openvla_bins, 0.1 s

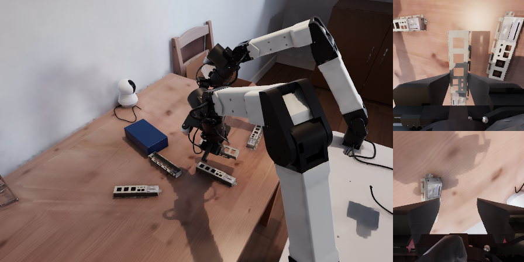R 31 -146 1060, -52 51 68, -81 -3 -59, 51. L 67 49 824, 15 47 87, -42 83 -37, 28. Camera 628, 0 -78 -62

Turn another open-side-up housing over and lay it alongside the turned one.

127 125 137 137 137 127 151 129 131 129 119 128 132 0
